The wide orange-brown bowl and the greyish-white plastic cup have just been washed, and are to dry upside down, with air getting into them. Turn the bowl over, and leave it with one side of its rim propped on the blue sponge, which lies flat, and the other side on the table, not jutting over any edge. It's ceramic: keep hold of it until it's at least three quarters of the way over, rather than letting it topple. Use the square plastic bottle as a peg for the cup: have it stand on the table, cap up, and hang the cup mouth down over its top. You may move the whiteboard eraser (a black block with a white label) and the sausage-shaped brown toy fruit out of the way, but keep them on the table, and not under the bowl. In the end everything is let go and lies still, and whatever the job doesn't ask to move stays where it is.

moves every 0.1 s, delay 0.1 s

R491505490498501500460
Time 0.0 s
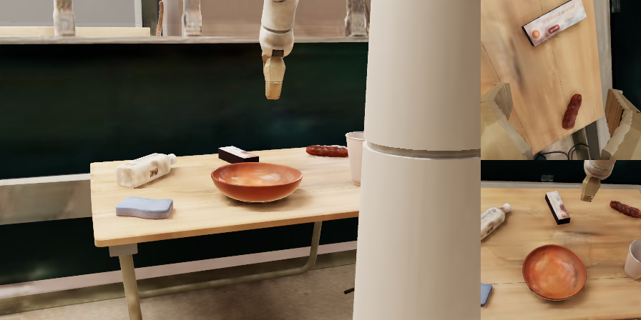C514 R521533577493591542508542410143e580429481

R481510480497502500460
R466516466495502499466
R458520458494503499486
R452522455493503499495
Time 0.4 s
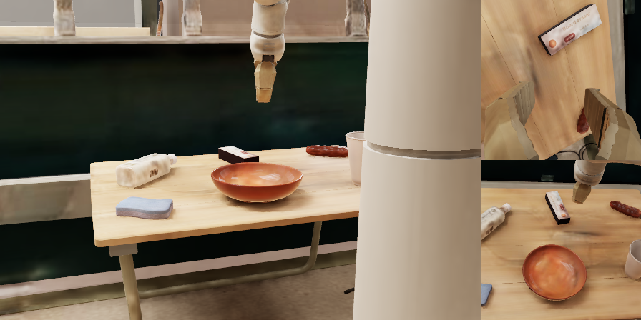C514 R514538568496593537504537407099e576429482

R453522454493502499500
R454522453493502499500
R456524452492503498500
R456524451492503499500
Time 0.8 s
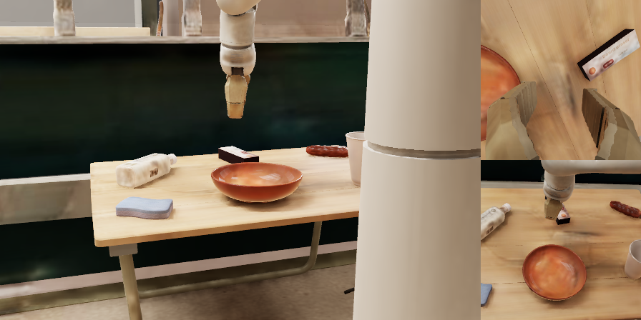C514 R495547548500596527498527404096e564431485

R456524450493503499500
R459523450493503499500
R459524448493502499500
R461524448493503498500
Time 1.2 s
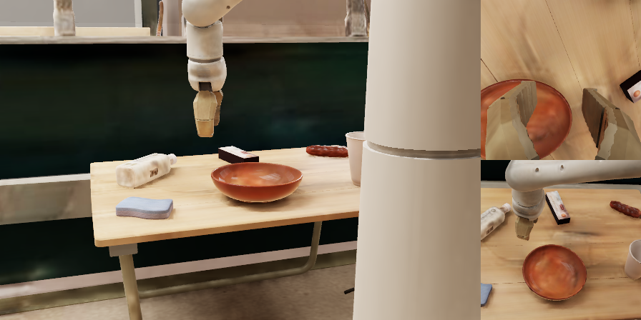C514 R481555531502598519492519402096e553434487

R462524446492503498500
R463523446492502499500
R464523446493503499500
R464523446493503499500
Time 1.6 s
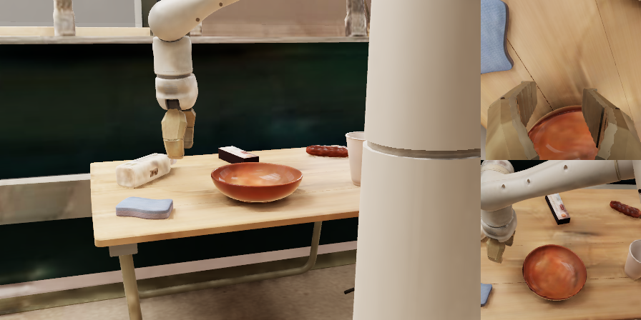C514 R465565508504600508486508401096e538439488

R464524444493503498500
R470519455494502499500
R476515463495501499500
R488508481
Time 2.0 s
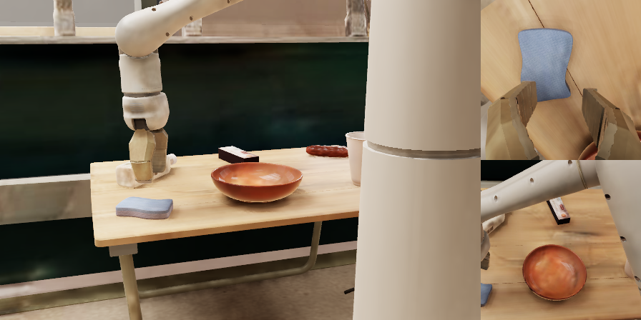C514 R455572492506600500482501402096e527444489

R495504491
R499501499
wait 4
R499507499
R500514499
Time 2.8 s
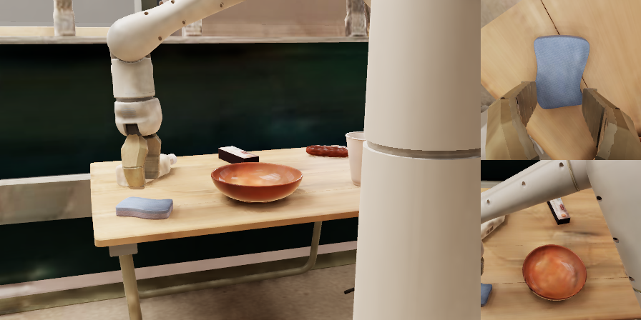C514 R453574488506600499482500402096e524446489

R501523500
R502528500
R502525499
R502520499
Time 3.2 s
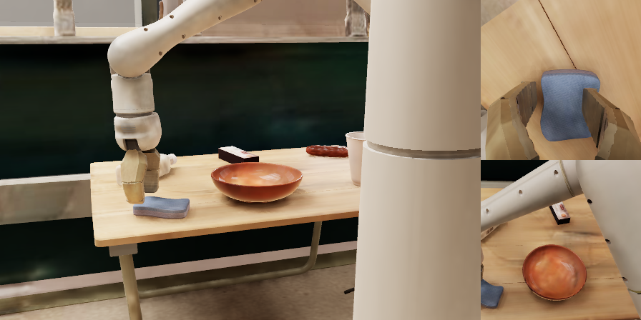C514 R452582488506600498482500402096e521450490

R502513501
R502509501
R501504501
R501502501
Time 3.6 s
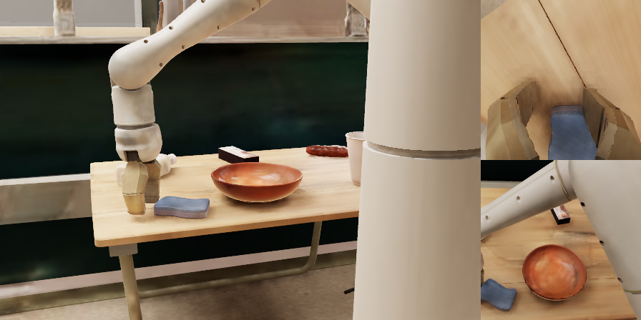C514 R453587488506600498482499402096e519452491

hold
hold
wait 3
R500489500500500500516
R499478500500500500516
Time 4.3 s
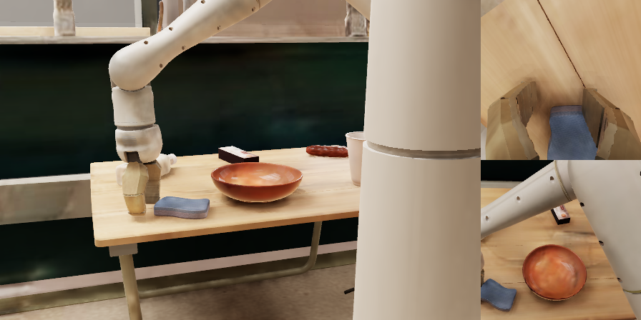C514 R453586488507600499482500402102e520452491

R494468517500493501509
R490465533500487502500
R489471548500485502500
R489478553500483501500
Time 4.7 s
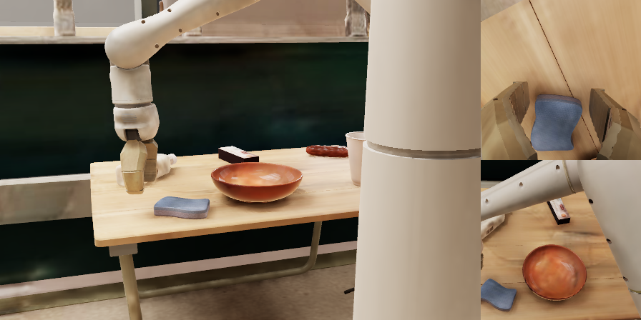C514 R450575496506600499496499400111e522449490

R489484557500481501500
R489486557499480501500
R490488558499478500500
R491490558500477501500
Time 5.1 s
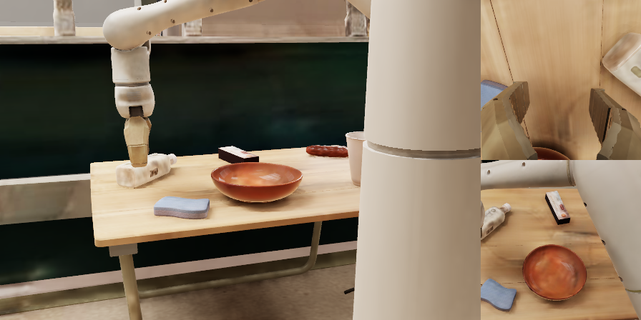C514 R445567522505600500531499405111e521455493

R492494554500475501500
R494495551499474501500
R496499543499473501500
R499502537499473501500
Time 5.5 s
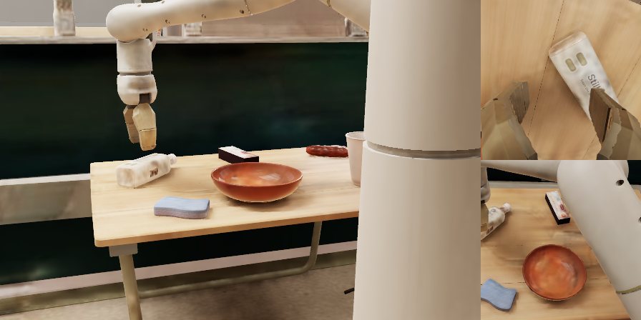C514 R442564543502600502566500425111e518464497

R502504532499473501500
R503505530500474501500
R504504524500479500500
R503503519499484500500
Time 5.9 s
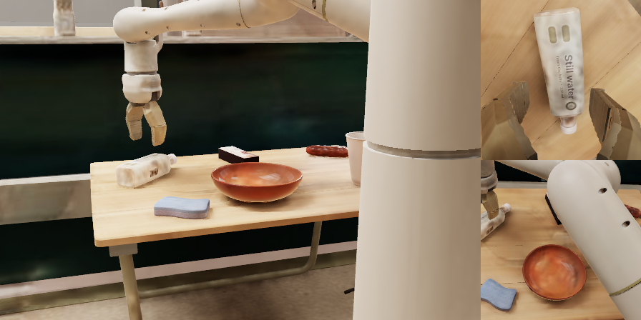C514 R443565555501600502589500454111e515472499

R501502510499491500500
R500502502
hold
hold
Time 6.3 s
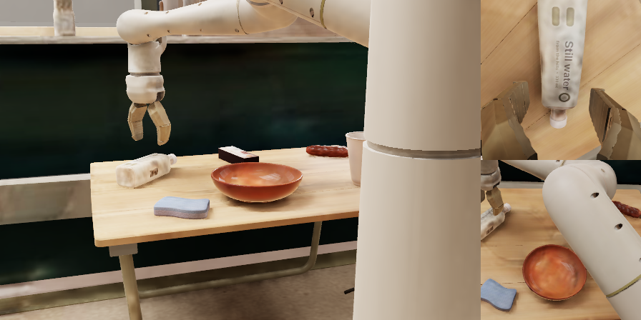C514 R443566557501600501592500461111e514476499

hold
R500509499
R500518500
R500530500
R500535500
R501531499
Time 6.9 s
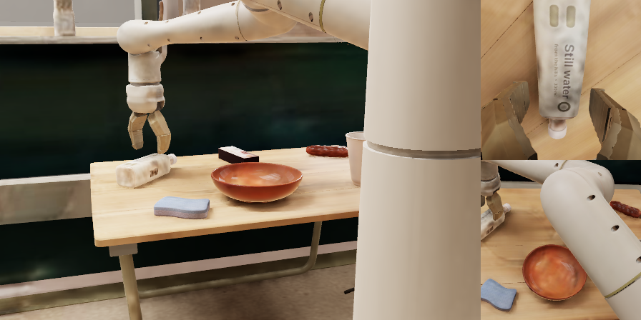C514 R443575557501600501592500461111e514479500

R501525499
R500516500
R500511500
R499505500
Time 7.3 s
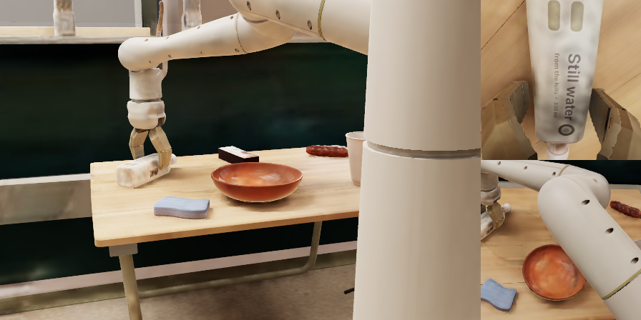C514 R443582557501600501592499461111e513483501

R499502500
hold
hold
R500500500500500500460
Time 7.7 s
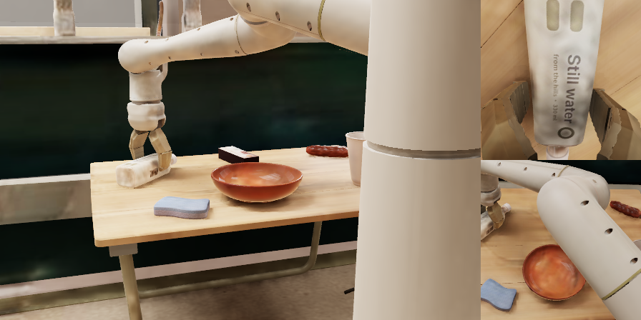C514 R443583557501600501592499461111e513484501

R500500500500500500460
R500500500500500500460
R500500500500500500460
R500500500500501500460
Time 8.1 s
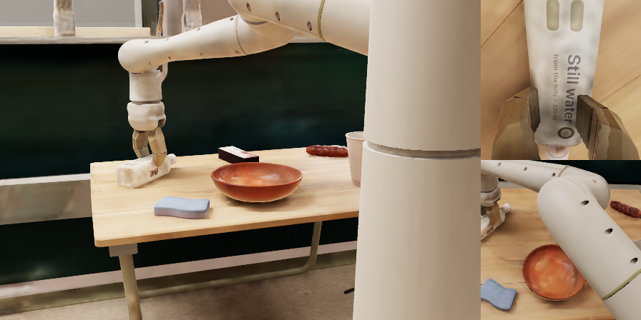C514 R443583557501600501592499461054e513484501

R500500500500501500460
R500500500500500500460
R500500500500500501460
R500492500
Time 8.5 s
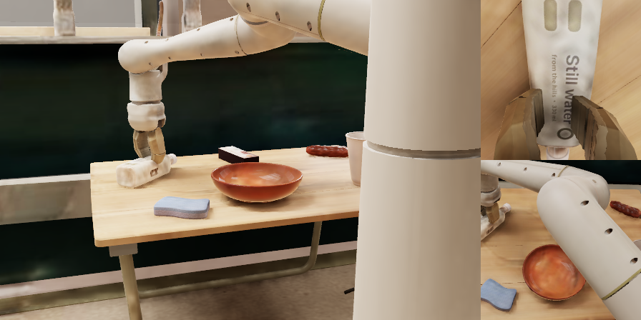C514 R443583557501600501592500461054e513483501

R501484501
R496468510510496500490
R491456519520492500490
R486452523526490500490
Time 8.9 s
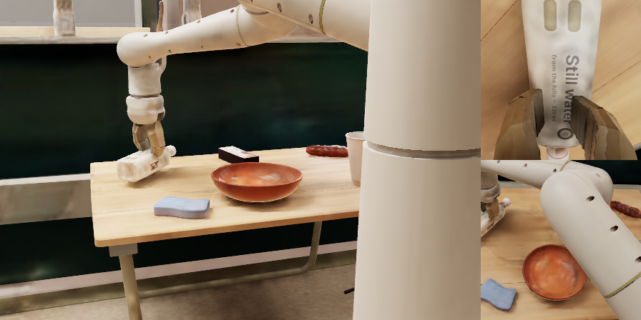C514 R442576560501599510593503464054e514477499

R484458524529489501490
R485465522530488500490
R486466521529487500490
R486470518529487500490
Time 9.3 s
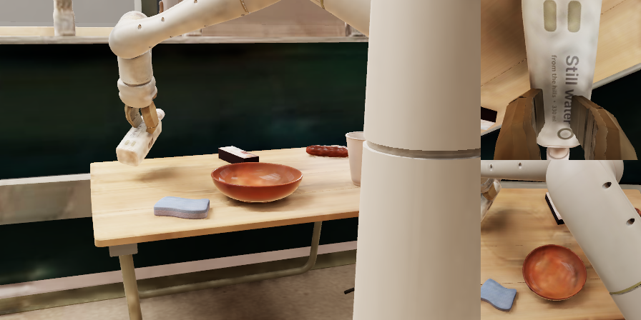C514 R437561570495587550597515484054e514460494

R487475516529488500490
R487481511529488499490
R487485508529488499490
R488491504528488499490
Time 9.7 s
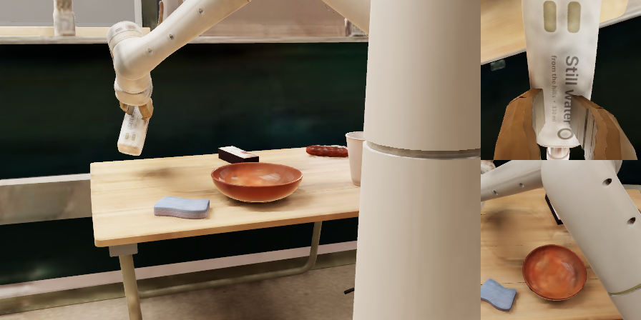C514 R431551578483558580598518508054e512454490

R491497502528488499490
R492503499529488498490
R493507498529488498490
R492515497528488498490
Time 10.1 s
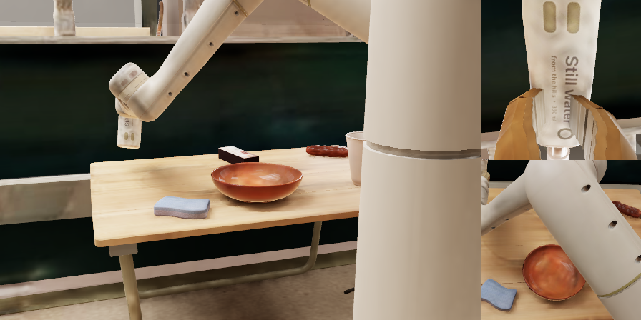C514 R426547579466514593594508533053e504464490

R494521497528489498490
R497530498516494498490
R500536499504498498490
R500519500
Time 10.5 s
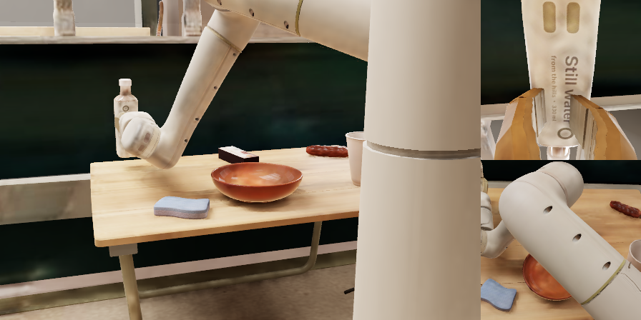C514 R424554578457492590590498543053e496478491

R501507500
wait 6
R500502501
R499505501
R499509501
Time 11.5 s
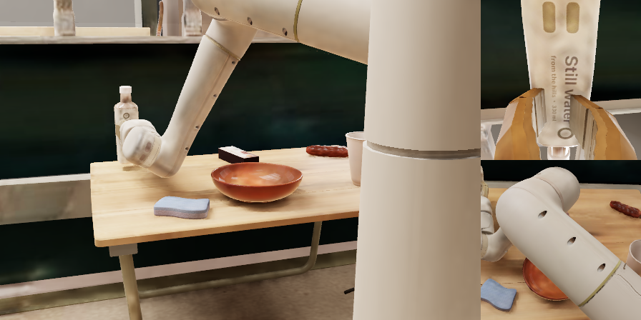C514 R424558579457492590590497543053e495482491

R499512500501500500490
R500511500
R500510500
R500505501
